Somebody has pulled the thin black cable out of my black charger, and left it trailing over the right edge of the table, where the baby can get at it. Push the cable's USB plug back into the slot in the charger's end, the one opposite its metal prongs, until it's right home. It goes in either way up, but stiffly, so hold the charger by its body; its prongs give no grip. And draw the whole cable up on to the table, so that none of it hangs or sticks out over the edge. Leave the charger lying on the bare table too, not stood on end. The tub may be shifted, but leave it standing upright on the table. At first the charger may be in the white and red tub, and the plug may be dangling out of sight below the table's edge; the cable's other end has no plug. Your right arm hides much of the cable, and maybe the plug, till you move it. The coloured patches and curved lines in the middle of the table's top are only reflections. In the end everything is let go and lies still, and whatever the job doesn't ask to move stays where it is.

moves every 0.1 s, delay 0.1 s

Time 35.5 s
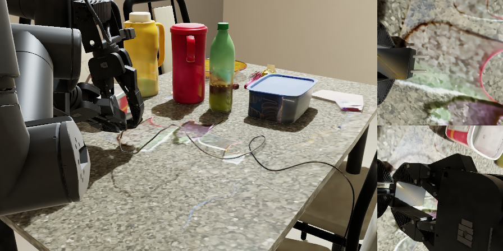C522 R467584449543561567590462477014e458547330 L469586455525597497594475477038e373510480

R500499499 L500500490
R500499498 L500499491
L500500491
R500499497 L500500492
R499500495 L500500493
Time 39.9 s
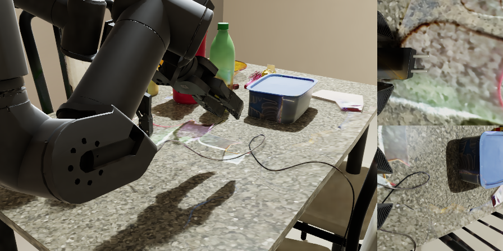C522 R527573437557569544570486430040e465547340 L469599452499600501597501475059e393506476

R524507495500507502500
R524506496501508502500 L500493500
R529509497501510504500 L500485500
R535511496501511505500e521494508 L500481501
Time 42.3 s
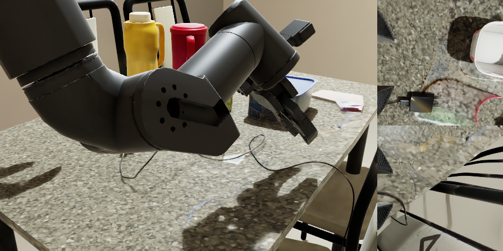C522 R563584432559576525538500408040e486539347 L440566452520597511596483479059e359487489

L493496501501500498500e496489501
L492496501
L493497501501499499500
Re505497496 L497498501
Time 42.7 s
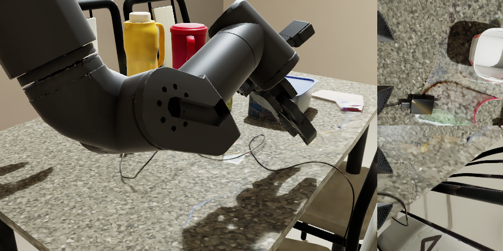C522 R562585432559577525539500408040e486539346 L437565452522597513596481479059e357484489

Re505497496 L497500500
hold
hold
hold
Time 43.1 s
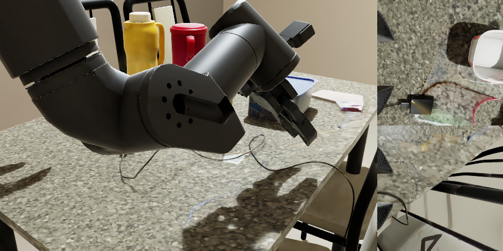C522 R562585432559577525538500408040e487539345 L437564452522597513596480480059e356484489

hold
hold
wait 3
R506509502500503500495
R510517503500506500495
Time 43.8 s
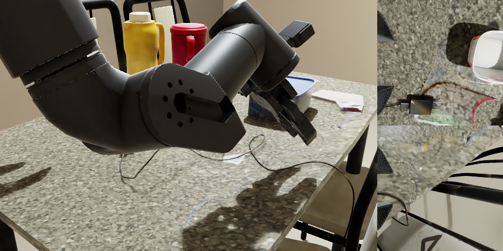C522 R563585432560577524538500407039e487539346 L437564452522597513596480480059e356484489

R507519504501505501500
R505516505501503501500
R505511503500503501500
R501509503
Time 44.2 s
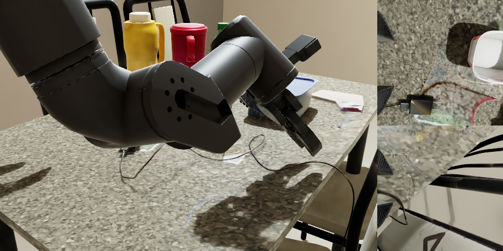C522 R567592433561577520531500405036e487539349 L437564452522597513596481480059e356484489

R500508502
R499509501e504498497
R499509501e505498497
R501507500
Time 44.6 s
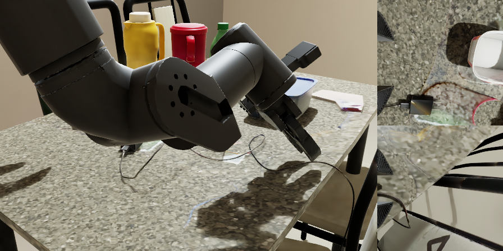C522 R567595433560577520530501405036e487538350 L437564452522597513596481480059e356484489

R501507501
R501505501
R499503501500500500465
R499500501500500500465
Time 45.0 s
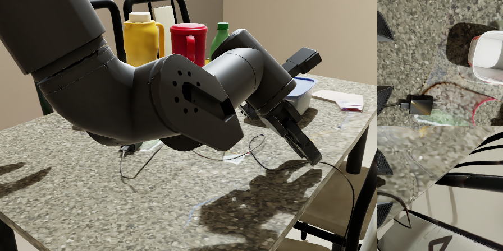C522 R568598433561577519530500405036e488538350 L437564452522597513596481480059e356484489

R499500501500500500475
R499500501500500500494
hold
hold
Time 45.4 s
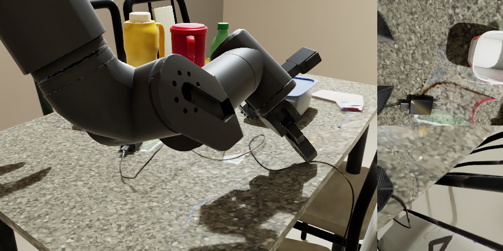C522 R568598433561577519530500405002e488538350 L437564452522597513596481480059e356484489

hold
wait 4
R494493504500498500500
R489486509500495500500
R482476515501492500500
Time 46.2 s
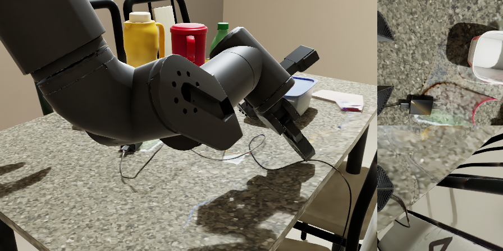C522 R566596434560577520532500405002e488538350 L437564452522597513596481480059e356484489

R478470516500491499500
R476467518501491499500
R476468519501490500500
R481473516500492500500
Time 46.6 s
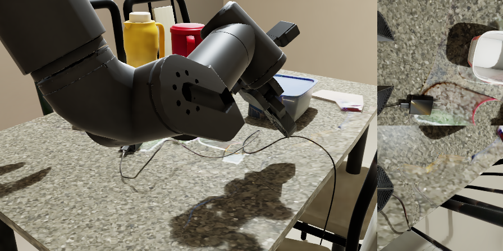C522 R557586440558577527542500409002e488538349 L437564452522597513596481480059e356484489

R487477512501494499500
R493488507501497499500
R498496502
hold
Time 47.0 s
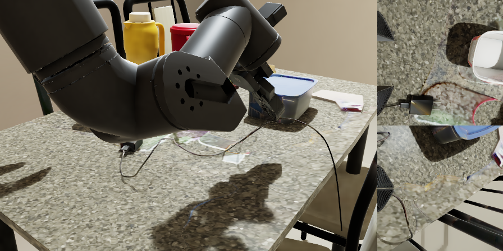C522 R551578445555577532550500413002e489537351 L437564452522597513596481480059e356484489

Re504498498
Re504498498
R502499499
hold
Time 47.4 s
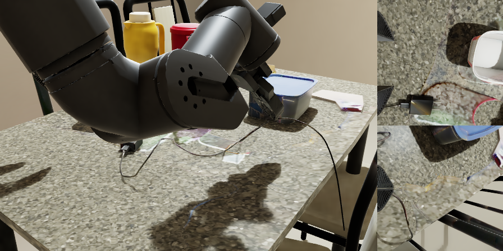C522 R551578445555577532550500413002e489537350 L437564452522597513596481480059e356484489

hold
hold
hold
hold
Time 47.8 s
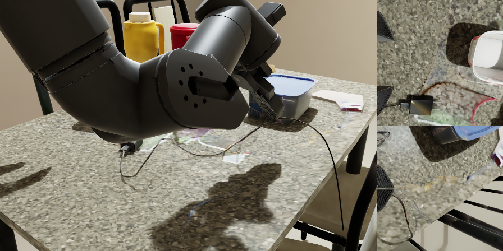C522 R551578445556577532550500413002e489537350 L437564452522597513596481480059e356484489

hold
hold
R490500507500496500500
R480500514500491500500
R472499520500488500500
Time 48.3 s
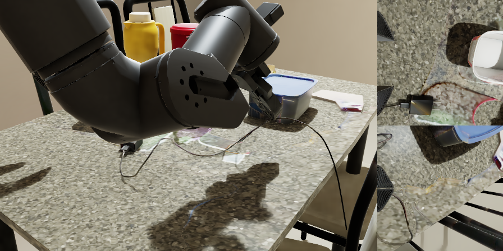C522 R549578447554577534553500415002e489537350 L437564452522597513596481480059e356484489

R471499521500487500500
R471499521501487500500
R471499520500488500500
R470499520500487500500
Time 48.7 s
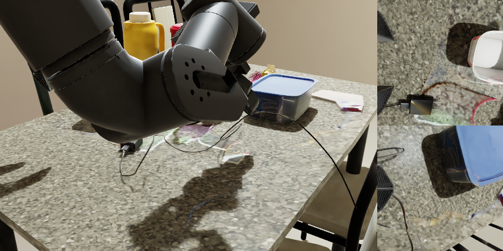C522 R538578455547577543567500426002e490536351 L437564452522597513596481480059e356484489

R470498522501487500500
R471498520500488500500
R470499521500487500500
R470498521500487500500
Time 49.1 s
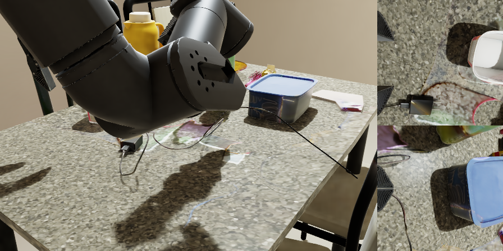C522 R526578463539577551579501439002e491535354 L437564452522597513596481480059e356484489

R470499520500487499500
R469499522500487500500
R470500520500488500500
R471503520500488500500
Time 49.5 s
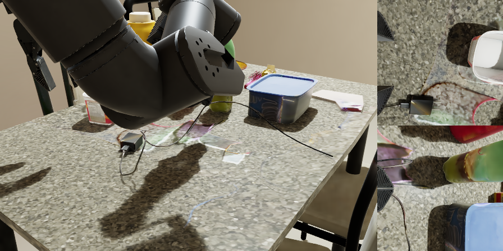C522 R515578470530577556588501453002e492534357 L437564452522597513596481480059e356484489

R470508520500487500500
R474508518500489500500
R476513516500492500500
R476519517500493500500
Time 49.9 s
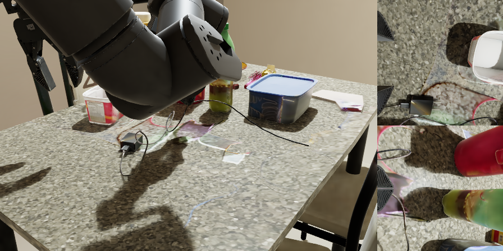C522 R503581479520577561595501469002e493532362 L437564452522597513596481480059e356484489

R478518513499494500500
R481516511499495500500
R484515512500496500500
R485516509500496500500
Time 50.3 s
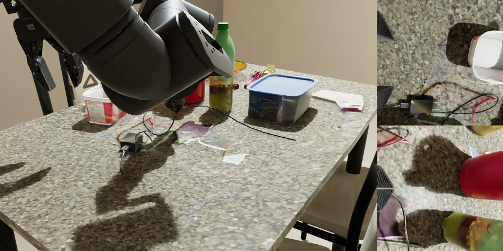C522 R495588484515577562597500476002e491532365 L437564452522597513596481480059e356484489

R487513507500497501500
R490509505500498501500
R492507505500498500500e503496504
R493506505e504495504
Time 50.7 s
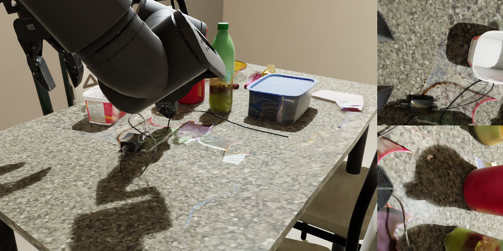C522 R491592487512577563598501480002e490532367 L437564452522597513596481480059e356484489

R497506503500498499500
R496505503
R496506502
R494505503500498500500
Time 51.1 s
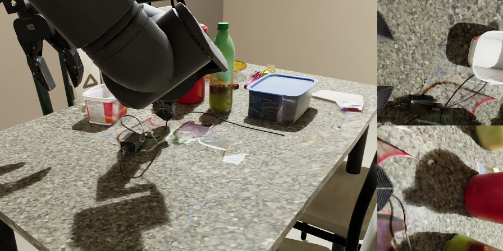C522 R490594489512577563598500482002e491531369 L437564452522597513596481480059e356484489

R494504503
R497502502
R497500501
R498500501
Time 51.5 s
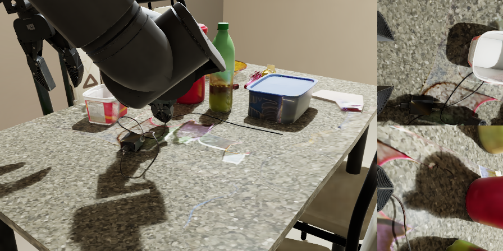C522 R488596489511577563599500483002e490531369 L437564452522597513596481480059e356484489

R498500501
R498500501
R498500501
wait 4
R500500500500500500536
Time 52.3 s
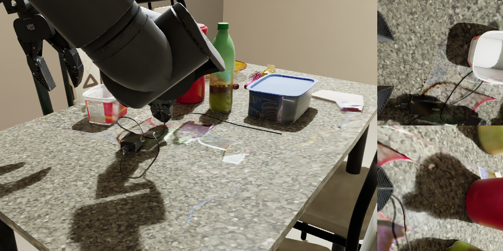C522 R488596489511577563599500483002e490531369 L437564452522597513596481480059e356484489

R500500500500500500536
R500500500500500500528
R500500500500500500511
hold
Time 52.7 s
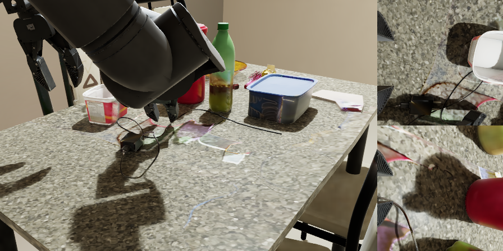C522 R488596489511577563599500483033e490531369 L437564452522597513596481480059e356484489

hold
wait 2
R499490494
R498481487
R499467481
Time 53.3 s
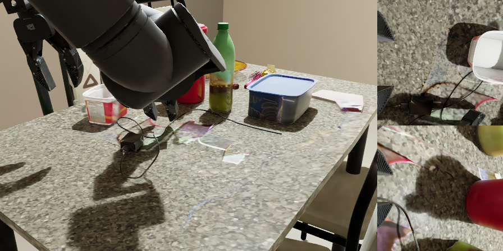C522 R487593488510577563599500484036e491531368 L436564452522597513596481480059e356484489

R498459478
R499451485
R500449490
R502456495
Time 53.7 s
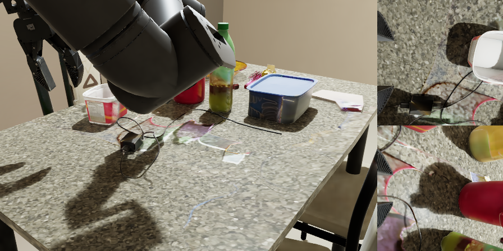C522 R486577480510577562599500484036e493531364 L436564452522597513596481480059e356484489

R501464499
R501481500
R501492501e506495501
R501498500e506496500
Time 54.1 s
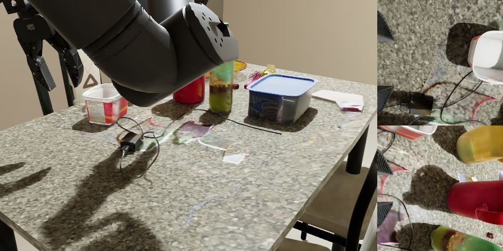C522 R486566479510577563599500483036e494530366 L436564452522597513596481480059e356484489

R503499499
hold
hold
hold
hold
